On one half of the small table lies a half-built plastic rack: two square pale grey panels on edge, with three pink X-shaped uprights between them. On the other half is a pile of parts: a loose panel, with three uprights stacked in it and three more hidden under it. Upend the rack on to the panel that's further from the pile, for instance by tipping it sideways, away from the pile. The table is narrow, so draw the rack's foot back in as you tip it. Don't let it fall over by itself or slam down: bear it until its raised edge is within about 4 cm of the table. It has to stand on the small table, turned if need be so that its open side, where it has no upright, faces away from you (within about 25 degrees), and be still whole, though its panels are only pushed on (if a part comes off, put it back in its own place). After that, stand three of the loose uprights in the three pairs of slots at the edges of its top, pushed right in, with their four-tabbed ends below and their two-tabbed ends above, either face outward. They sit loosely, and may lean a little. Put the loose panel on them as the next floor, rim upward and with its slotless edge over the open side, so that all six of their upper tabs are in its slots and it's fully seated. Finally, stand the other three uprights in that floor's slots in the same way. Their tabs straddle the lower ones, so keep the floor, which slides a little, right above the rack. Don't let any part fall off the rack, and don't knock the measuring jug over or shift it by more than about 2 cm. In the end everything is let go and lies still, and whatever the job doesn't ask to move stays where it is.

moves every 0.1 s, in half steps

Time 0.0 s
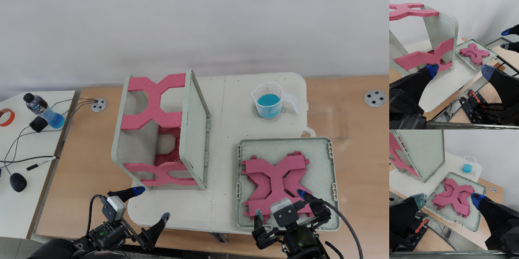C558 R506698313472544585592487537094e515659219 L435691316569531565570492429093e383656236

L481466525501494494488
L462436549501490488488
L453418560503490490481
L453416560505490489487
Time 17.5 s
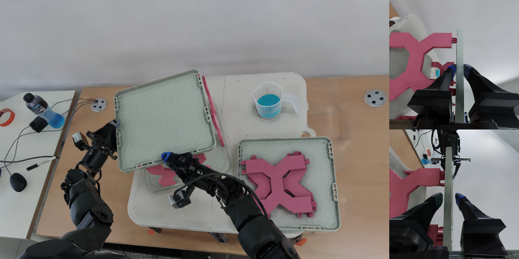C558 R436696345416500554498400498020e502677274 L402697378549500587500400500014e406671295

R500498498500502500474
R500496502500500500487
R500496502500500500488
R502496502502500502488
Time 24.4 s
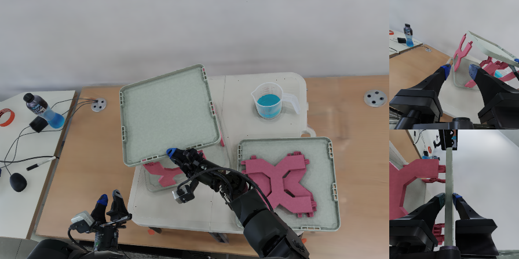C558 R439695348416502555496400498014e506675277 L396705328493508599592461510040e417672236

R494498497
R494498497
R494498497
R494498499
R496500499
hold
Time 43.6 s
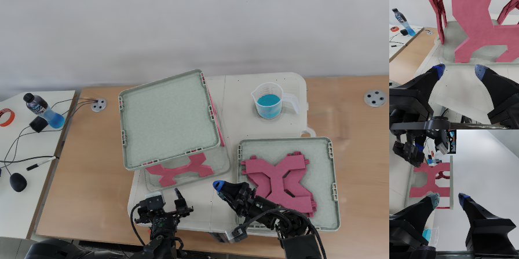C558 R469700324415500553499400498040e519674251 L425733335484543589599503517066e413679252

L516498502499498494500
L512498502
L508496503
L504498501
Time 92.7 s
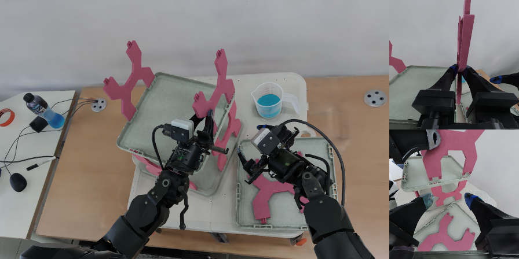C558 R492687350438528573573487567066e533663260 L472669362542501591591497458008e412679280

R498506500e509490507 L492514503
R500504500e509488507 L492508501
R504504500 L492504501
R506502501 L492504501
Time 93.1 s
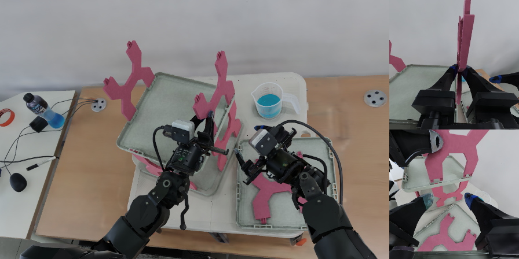C558 R491687350437528573573487567066e533662261 L472670362542502591591497458008e412679280

R506502499 L492502503
R506502499 L492504503
L492504503
L494502501
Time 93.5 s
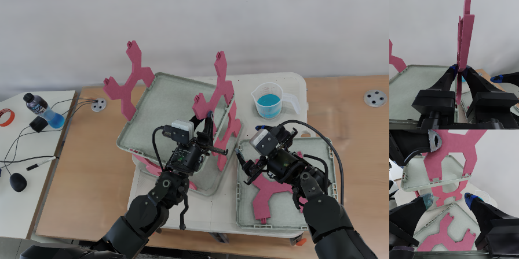C558 R491687350438528573573487567066e534662261 L472670362541501591591498459008e412679280

L496502500
hold
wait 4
L498502498
L496502497502500500493
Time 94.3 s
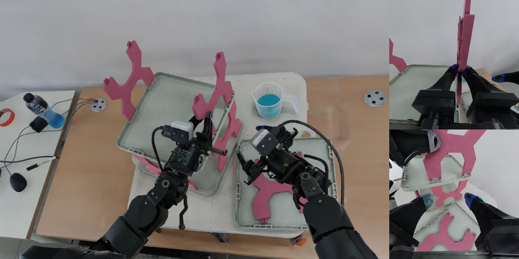C558 R491687349438528573573487567066e534662261 L471671362541501591591499459008e411679280

L496502497
L498502498
L500502498
L500504498
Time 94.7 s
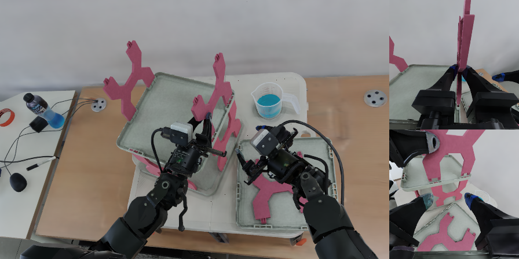C558 R491687349438528573573487567066e534662261 L471671362541501591591499459008e411679279

L500506500
hold
hold
hold
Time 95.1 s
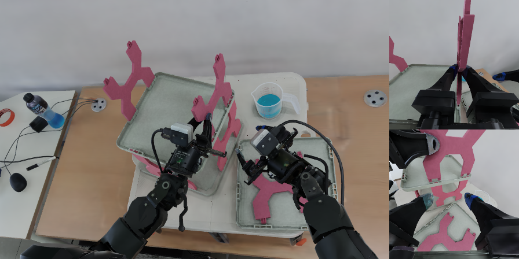C558 R491687349438528573573487567066e534662261 L471672362541501591591499459008e411679279

hold
L502502500
L502504500
L502506498
L502506498
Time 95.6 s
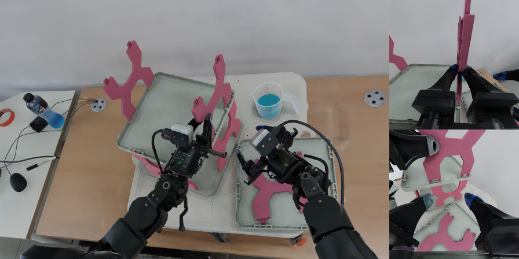C558 R491687349438528573573487567066e534662261 L470673362541500591591500459008e411679279

L502506500
L502506500
L502508500
L502512500
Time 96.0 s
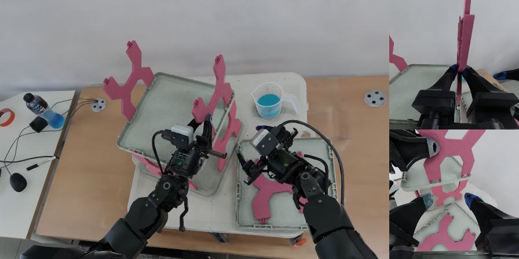C558 R491687349438528573573487567066e534662261 L470673362541499591591500459008e411679279

L502510500
L502510500e497498506
L502510498e497498504
L502510498
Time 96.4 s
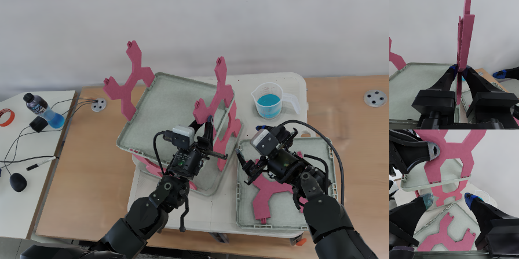C558 R491687349438528573573487567066e534662261 L471674362542500591591499458008e410679279

L500502500
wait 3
L502502500
L502506500
L502508500502500502493
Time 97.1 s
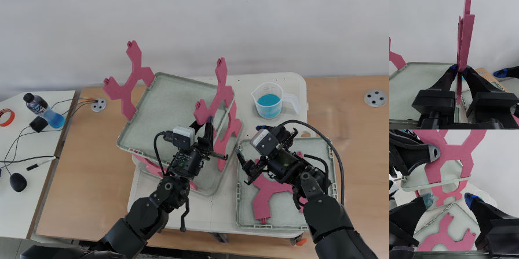C558 R491687349438528573573487567066e534662261 L471675362542501591591499458008e410679279

L502508502
L502504500500500500527
L502500500500500500527
L502498500500500500520
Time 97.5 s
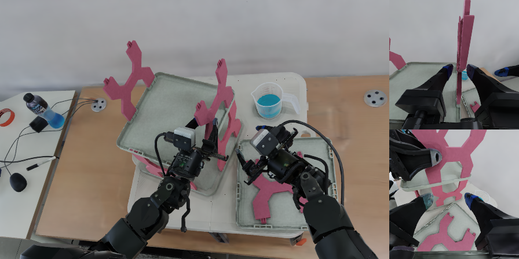C558 R491687349438528573573487567066e534662261 L471676362542500591591500458032e410679279

hold
hold
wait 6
R508512501494504499500 L492500481
R518522502490510497500 L483500462
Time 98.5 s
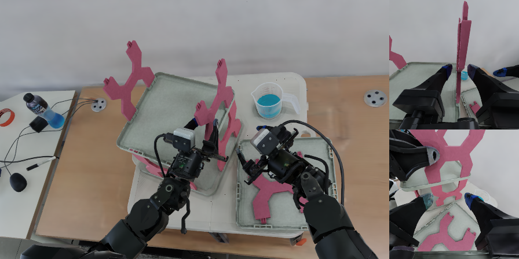C558 R492688350439530574574488566066e534662261 L471675360542500591591500458034e409679277

R524528501487514496500 L473502443
R524528499487514496500 L464504436502502504500
R514520498490508497500 L474502453
R514520498490508497500 L480490472507510511500
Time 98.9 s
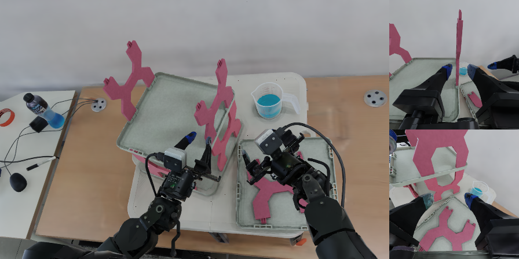C558 R496693350446537575579492561066e534662260 L466676349543500590590502457034e402679270

R520524500490512497500 L483476480514518518500e455486493
R524530499488516498500 L482470482519522524500e448482500
R526532499486516498500 L480470486519522524500
R524530499486514498500 L480468488521524524500
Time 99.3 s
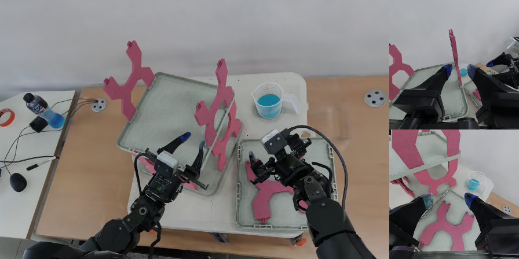C558 R501698350454545577584494553066e534662260 L464670345557497582581520444034e393675270

R524528501488514498500 L482466488521524524500
R522528501488514498500 L482464488523522523500
R520530500486514498500 L484464488523522523500
R518530500486514498500 L490466487521524524500
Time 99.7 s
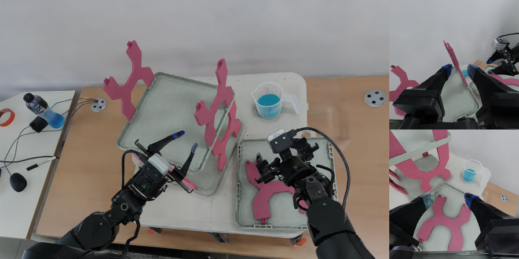C558 R506704350463554576589497545066e533663260 L462664343571496571566540436034e384669274

R518528502488516499500 L495464489521522526500
R520526502488516499500 L504464487519520526507
R520526502488514498500 L512464486520520528507
R521526503488514498500 L522464485520520528510
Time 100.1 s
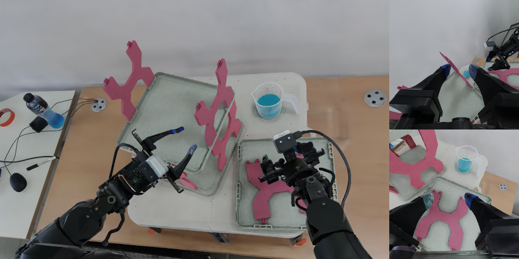C558 R511710350473561574593498536066e532664261 L464657340581502559547558434042e380664279

R519526504488514499500 L526464485520520530507
R519526504488514499500 L530466482520522530510
R521526503488514498500 L528466484520520530507
R519526504488514498500 L530466484518518528510
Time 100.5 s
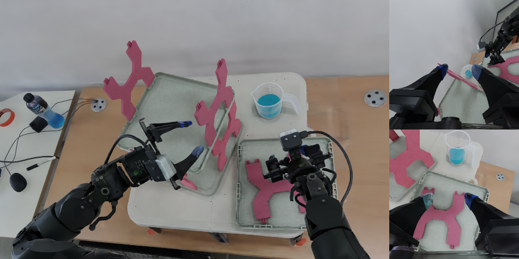C558 R516715350482568571597499526066e531665262 L470652337586514549524574437054e381661288

R519526504488514498500 L534462482517520526507
R508516503492508499500 L526470485512514513500
R506512503494508501500 L524470485511514509507
R508514503492508499500 L526478483510514515507
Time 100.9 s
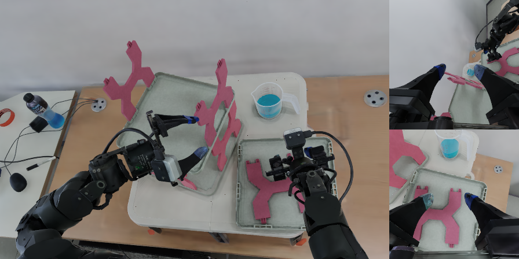C558 R519719351488573568598499519066e529666264 L474647335588523542507581442063e383658295

R508516501492508499500 L527472487510514513500
R502508502496504500500 L519480488507510505500e506474532
R502508502496504500500 L517484490505508505506e499468528
R502510502496504500500 L511490493505508509506
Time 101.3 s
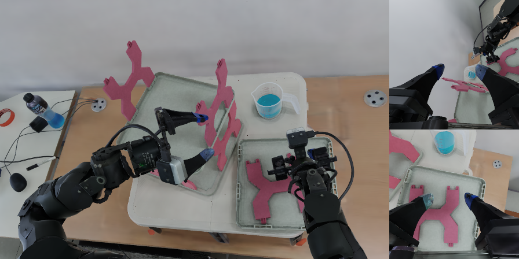C558 R521721351491575566599499515066e529667265 L478643332589526537499584445069e386654302

R502510502496504500500 L506490499507506511500
R502510502494504501500 L508492499505506509500
R502508502496504499500 L511490495505506509500e503466524
R500508504496504499500 L517486490505508507500e503460526
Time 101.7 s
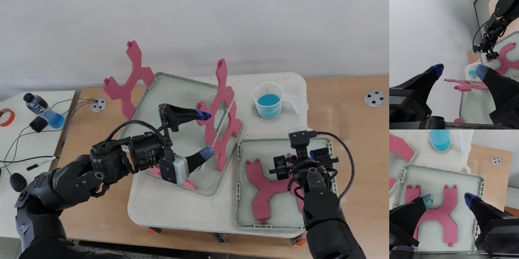C558 R522723351494577564599499511066e528667267 L480642332589531534490585449071e386650305

R498506502 L509490495505506505500
R496502502 L502496502
R496500502
R496500502
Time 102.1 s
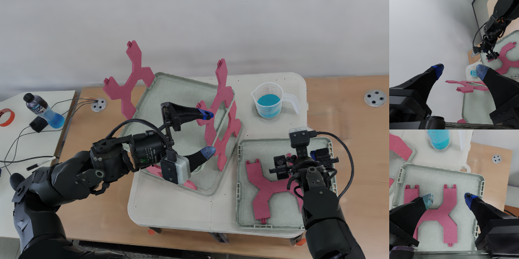C558 R523724351494578563599499511066e528667267 L480641331589532534488586450071e386647307

R496500500
R496500500
hold
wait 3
R498524502
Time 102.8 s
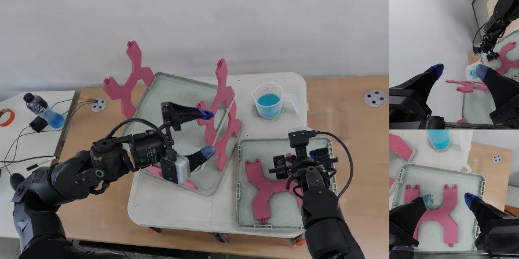C558 R522724351494578563599498511066e527667268 L480641332589532534488586450071e386647307

R496548502
R494552499
R496544500
R500532504
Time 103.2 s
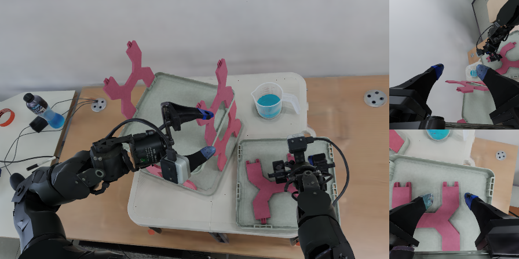C558 R522733351494578562599498511066e523669271 L480641332589532534488586450071e386647307

R500530502
R500516502500500502460
R500506500500500502460
R502498502502500502460
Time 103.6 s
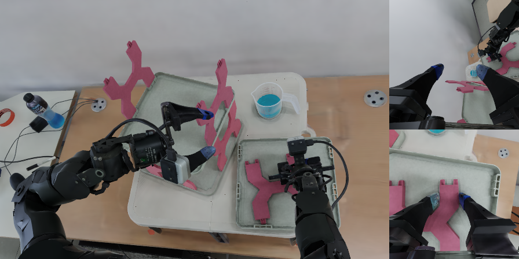C558 R522737351494578562599499511041e521670273 L480641332589532534488586450071e386647307

R500498502502500502460
R502498502502502500460
R502498502502502500460
R500488500
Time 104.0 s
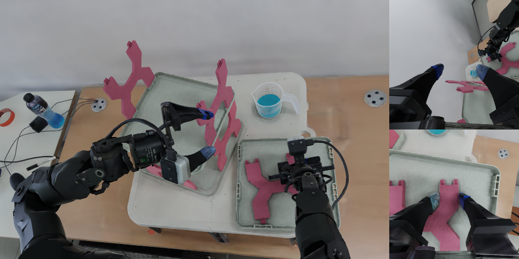C558 R521736351494578563599499511041e522670272 L480641332589532534488586450071e386647307

R500476500
R502464500
R508456499
R504470500
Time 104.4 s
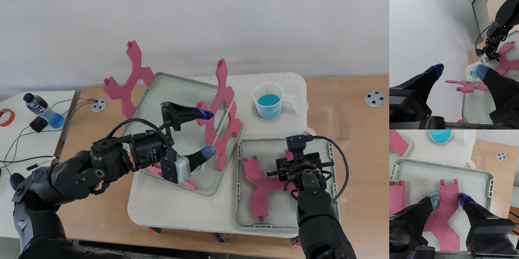C558 R521730352493577563599499511041e524669270 L480641332589532534488586450071e386647307

R504488498
R503502496
R505502495
R504500498
R504500498
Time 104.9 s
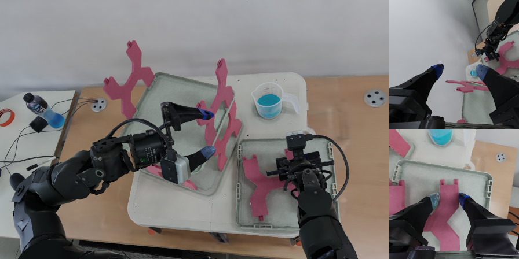C558 R521729352493577563599499511041e525669269 L480641332589532534488586450071e386647307

R504500498
hold
hold
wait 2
R500464500500498498490
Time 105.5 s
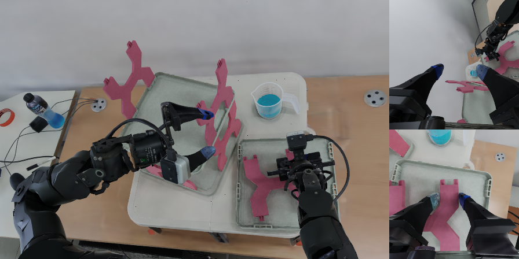C558 R521728351494578562599499511041e525668269 L480641332589532534488586450071e386647307

R498428500501496496490
R492406503511484489490
R486406502514476482490
R483414494511474476490
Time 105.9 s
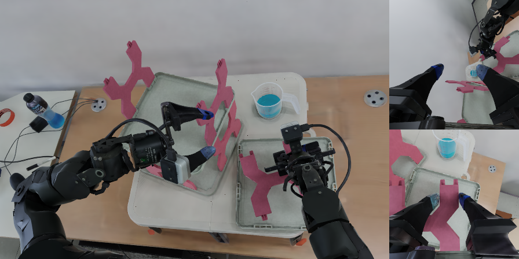C558 R519711351494575566597490521041e532664264 L480641332589532534488586450071e386647307

R483412496513474476490
R483412496513472476490
R483412496513472476490
R484410498515474476490
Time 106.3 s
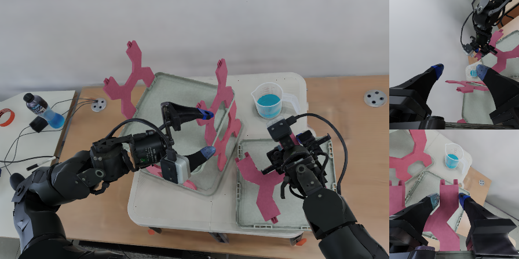C558 R516695349493571570589473537041e537657262 L480641332589532534488586450071e386647307

R484406500515474476490
R484406500515474476490
R484402502517474476490e514476498
R482402502515474474490e509482505
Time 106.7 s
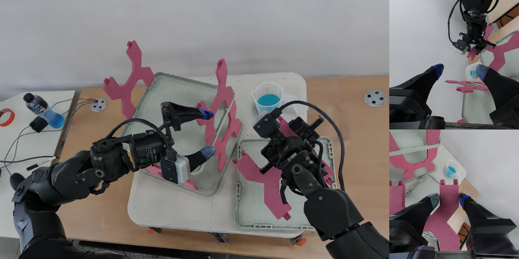C558 R512678348490566574575456549041e541651262 L480641332589532534488586450071e386647307

R478402503515476474490
R472398505517478474490
R468396506517478472490
R465392506517478472490
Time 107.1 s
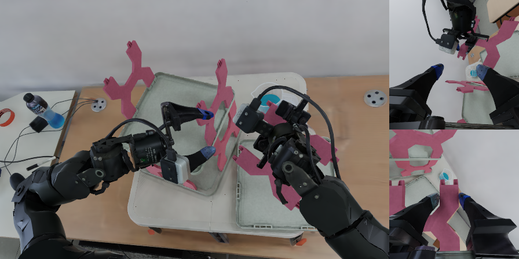C558 R508659348492562578556438554041e542648267 L480641332589532534488586450071e386647307

R459392507517478474490
R455392508517478474490
R455392508517478472490
R455390508517478472490
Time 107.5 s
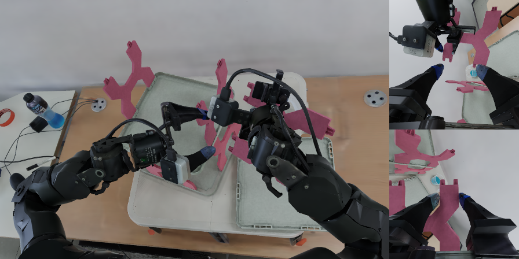C558 R500640348492557582535424555041e540643278 L480641332589532534488586450071e386647307

R455392508517478472490e488434562
R457390509517480472490e487420554
R463390509516482470490
R474428505512488482490
